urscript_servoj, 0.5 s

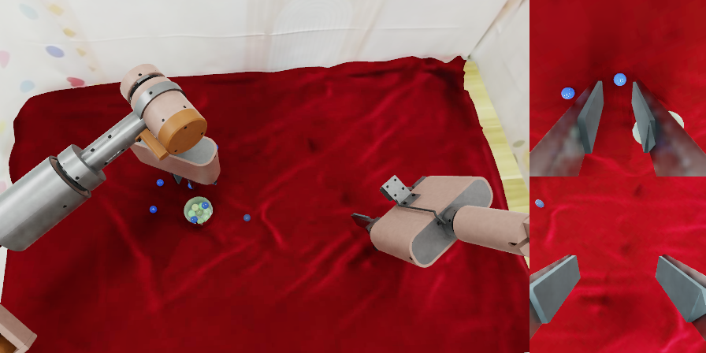R joints 116 -88 -108 -105 19 100 -11, 433 -142 113, 40 30 -87, 61 -79 1, 67. L joints -127 -90 144 -76 -30 99 -30, 521 181 44, 0 0 -100, -38 -92 0, 24. Camera 258 61 695, 37 -4 -93, -4 -100 2
servoj([2.0290, -1.5283, -1.8853, -1.8334, 0.3363, 1.7391, -0.1977]) # right
rq_move(36) # right
servoj([-2.2186, -1.5639, 2.5140, -1.3337, -0.5176, 1.7300, -0.5206]) # left
rq_move(176) # left

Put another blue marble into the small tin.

rq_move(34) # right
servoj([-2.2020, -1.5690, 2.5192, -1.2843, -0.5099, 1.6738, -0.4984]) # left
rq_move(173) # left
